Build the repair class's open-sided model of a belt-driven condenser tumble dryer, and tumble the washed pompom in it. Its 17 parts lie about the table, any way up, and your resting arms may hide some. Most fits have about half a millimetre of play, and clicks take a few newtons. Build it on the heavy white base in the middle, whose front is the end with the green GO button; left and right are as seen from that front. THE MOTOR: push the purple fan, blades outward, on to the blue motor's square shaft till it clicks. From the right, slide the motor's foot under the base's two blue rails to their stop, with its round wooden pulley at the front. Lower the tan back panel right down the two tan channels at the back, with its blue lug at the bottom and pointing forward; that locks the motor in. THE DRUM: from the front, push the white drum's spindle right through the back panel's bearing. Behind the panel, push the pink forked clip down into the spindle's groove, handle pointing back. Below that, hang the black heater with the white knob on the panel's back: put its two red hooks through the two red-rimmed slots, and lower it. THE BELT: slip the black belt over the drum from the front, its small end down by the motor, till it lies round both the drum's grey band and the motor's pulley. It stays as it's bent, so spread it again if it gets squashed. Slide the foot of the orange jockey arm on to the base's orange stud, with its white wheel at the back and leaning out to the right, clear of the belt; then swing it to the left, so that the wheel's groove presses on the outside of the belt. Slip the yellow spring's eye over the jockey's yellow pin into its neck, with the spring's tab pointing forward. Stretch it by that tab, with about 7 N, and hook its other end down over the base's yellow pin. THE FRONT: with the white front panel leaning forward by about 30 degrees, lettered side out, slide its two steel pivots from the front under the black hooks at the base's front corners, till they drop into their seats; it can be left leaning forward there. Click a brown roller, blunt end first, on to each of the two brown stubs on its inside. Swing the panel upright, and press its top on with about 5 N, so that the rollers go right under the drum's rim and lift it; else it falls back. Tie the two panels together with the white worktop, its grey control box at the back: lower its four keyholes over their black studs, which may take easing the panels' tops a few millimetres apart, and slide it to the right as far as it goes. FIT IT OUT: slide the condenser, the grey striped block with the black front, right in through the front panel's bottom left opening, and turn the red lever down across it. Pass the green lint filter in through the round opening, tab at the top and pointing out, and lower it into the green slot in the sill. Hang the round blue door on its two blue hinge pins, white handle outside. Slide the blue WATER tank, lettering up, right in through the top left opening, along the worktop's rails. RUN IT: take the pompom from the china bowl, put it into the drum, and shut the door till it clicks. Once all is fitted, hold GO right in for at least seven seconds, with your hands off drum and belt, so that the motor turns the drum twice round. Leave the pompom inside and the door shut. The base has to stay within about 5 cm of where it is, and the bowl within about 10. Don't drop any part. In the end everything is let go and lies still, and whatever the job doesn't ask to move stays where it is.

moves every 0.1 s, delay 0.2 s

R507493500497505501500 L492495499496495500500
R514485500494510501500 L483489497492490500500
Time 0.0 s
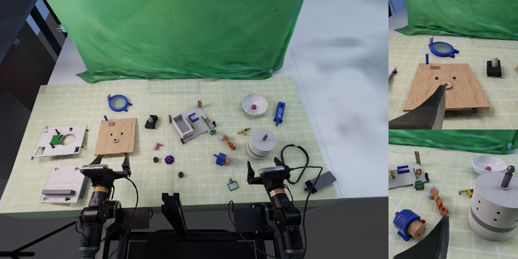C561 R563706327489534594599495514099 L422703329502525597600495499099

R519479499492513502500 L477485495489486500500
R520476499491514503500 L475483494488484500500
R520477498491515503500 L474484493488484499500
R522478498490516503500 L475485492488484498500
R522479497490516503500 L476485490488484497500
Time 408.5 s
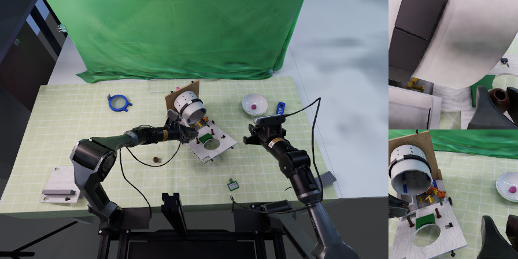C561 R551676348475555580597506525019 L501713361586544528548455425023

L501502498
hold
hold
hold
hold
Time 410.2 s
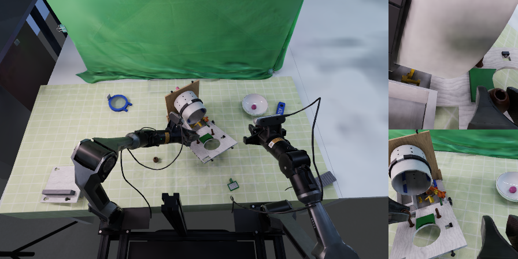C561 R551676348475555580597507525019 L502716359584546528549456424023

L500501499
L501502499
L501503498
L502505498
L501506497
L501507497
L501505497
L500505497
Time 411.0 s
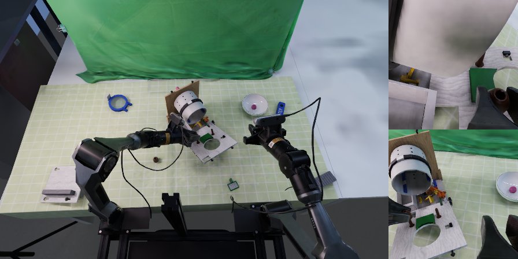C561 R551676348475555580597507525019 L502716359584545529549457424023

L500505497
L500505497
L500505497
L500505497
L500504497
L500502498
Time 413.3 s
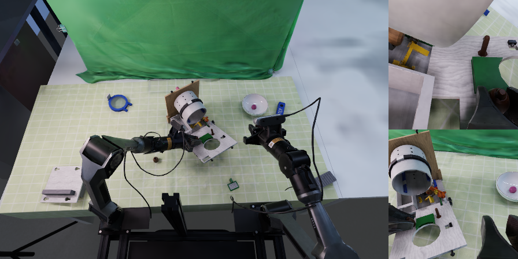C561 R551676348475555580597507525019 L504722356585544530549456425023

L501507496
L501507496
L501506497
L501506497
L501506497
L500505497
L500505497
L500505497
L501505497
L500505497
L500505497
L500505497
L500505497
L500502499499500500514
L500499500500500499506
hold
L499494504
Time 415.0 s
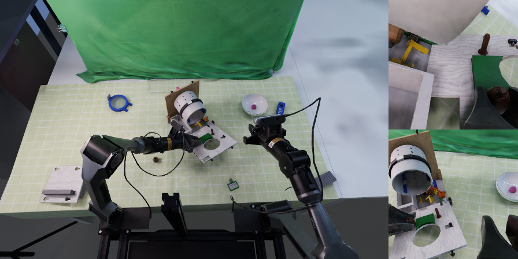C561 R551676348475555580597507525019 L504724355585544529549455425031

L499495503
L499495503
L499494503
L499494503
L499495503
L499495503
L499495503
L499495503
L500496503
L500496503
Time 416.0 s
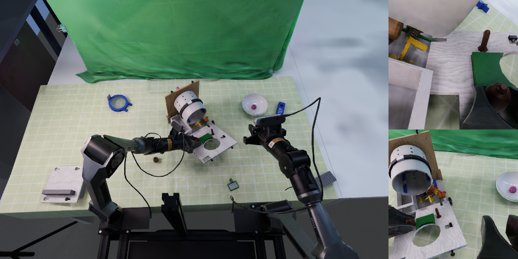C561 R551676348475555580597507525019 L504724355585544528548455425028

L500496502
L500496502
L501497502
L501497501
L501497501
L501497501
L501497501
L500497501
L500498501
L500497501
L501498501
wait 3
L497498499
L495497498
L488494495
L481494492
R493495504500498500500 L476493493499499501500
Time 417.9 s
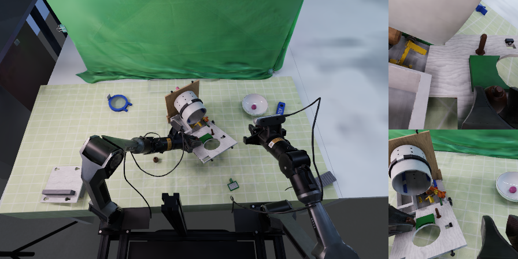C561 R551676348475555580597507525019 L503722355585543529548456424028

R487491507500496501500 L476492496500498502500
R475492512501492502507 L478490505503495504500
R465499515500489502507 L479490514506493505500
R459504518500487502500 L478491520507490507500
R456506518500487502506 L476490523508488508500
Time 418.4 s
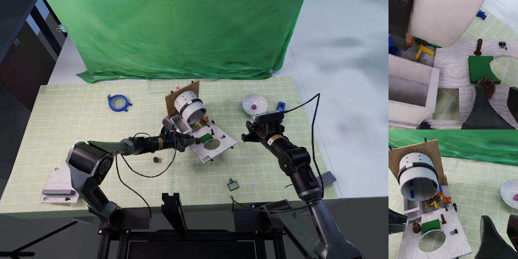C561 R545672350469553579595508532024 L495715356584542534551459424028

R455507516501488501506 L475488526509487508500
R455508514501489501500 L475486527509487508500
R455511512501489502506 L474484527509486508500
R456514510501490502505 L473482527509486508500
R456514508501490502500 L471481526508486508500
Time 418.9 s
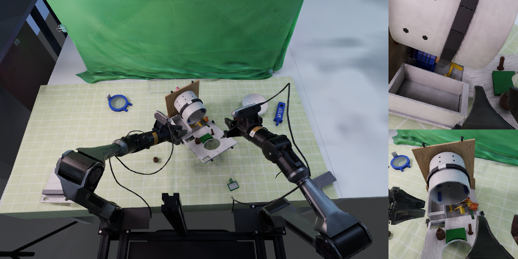C561 R527677356455553572588510547032 L486709365574544551565474429028

R456515506500490501506 L469480524507485509500
R457517504500491500506 L467478521506484509500
R457518502500491500500 L467479520506484509500
R458519499500492500505 L465478516504484508500
R458521497501492500500 L463478513502485508500
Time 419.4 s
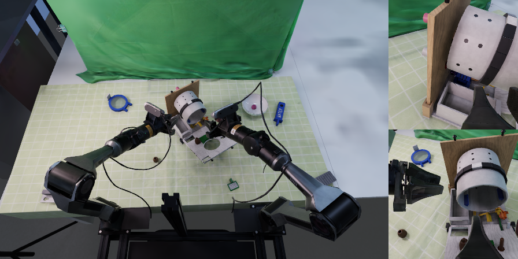C561 R510683358445553565580511558039 L475699373558544569579489440028

R458521496500492500500 L463478510501484508500
R460522494501492500500 L461479506500484508500
R461523492501492500500 L459479503499483508500
R461523490502492500500 L457479501499483507500
R473517493501495500500 L469487501498488506500
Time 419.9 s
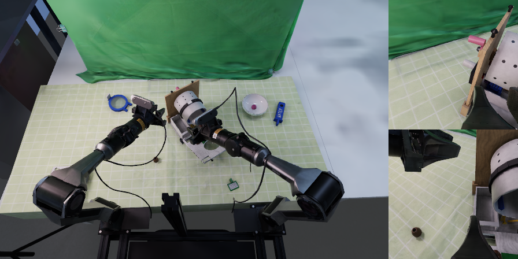C561 R494692356439553558573511567043 L461689377538546580591499458028

R475518491501495501500 L472486493497490504500
R472520488502494501500 L472484486495491503500
R468525486502493500500 L468479481495490503500
R476522487502494499500 L476485485495493503500
R479525486502495498500 L480489479493494502500
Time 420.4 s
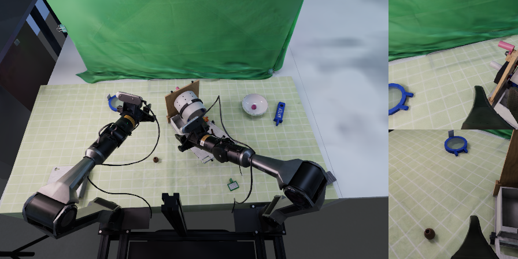C561 R482699352434552555568511572043 L449680373523549584596503472028

R478528483503495498500 L482490472491495502500
R475534480503495498500 L480489465489495502500
R476537478503494498500 L485489460489499501500
R477537477504494498500 L491492457488502500500
R480535477504494498500 L495494458488503500500
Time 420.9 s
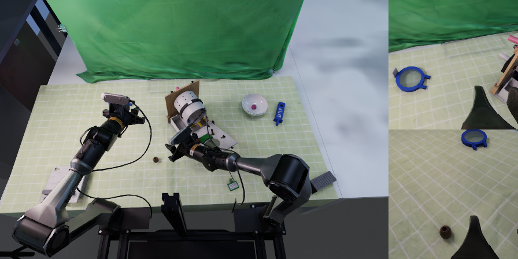C561 R472710346431551552563507577043 L441673362516556581598503479028

R486526482503496498500 L498498469491503500500
R491523485502497498500 L501499474492504500500
R493522486502497498500 L503500477493505500500
R494523487501497498500 L504499478494505500500
R496521487501497498500 L503499480495504500500
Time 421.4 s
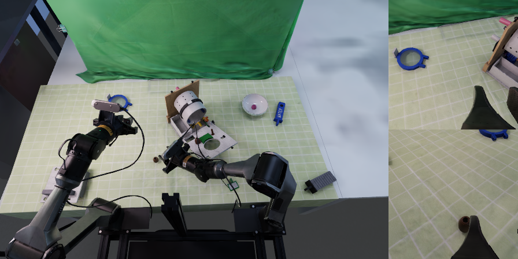C561 R466719340429549550559503580043 L440670349520564574597499475028

R497518489501497498500 L502500483496504500500
R497515490501497498500 L502500486496503500500
R498514490 L503501488496503500500
R498514490 L503501489496503500500
R498514490 L503501489496503500500
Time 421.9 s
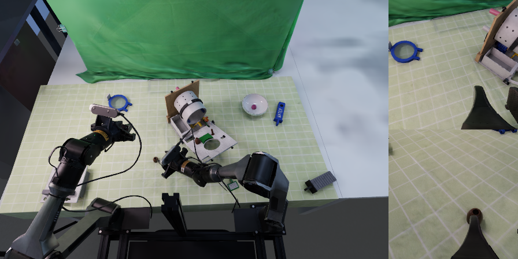C561 R464724337429550549557501582043 L440669343523566571596498471028

R498514491500498499500 L503500489497503500500
R500512493 L502500492497503500500
R501509494 L502501495498502500500
R501507494 L502502496
R501507494 L501502497
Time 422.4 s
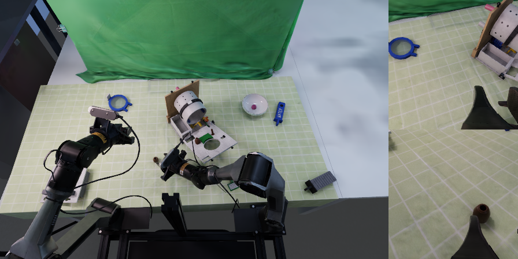C561 R464726336428549549557501582043 L441668340525567569595497469028

R501507494 L501503498
R501507494 L501503498
R501506495 L501503498
R501504497 L501502498
R500502499
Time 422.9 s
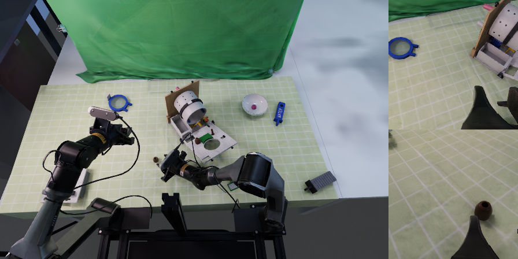C561 R464728335428550548556500583043 L441668340526568569595496468028

hold
hold
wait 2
R494504504
R489507508501500500500
R489505508
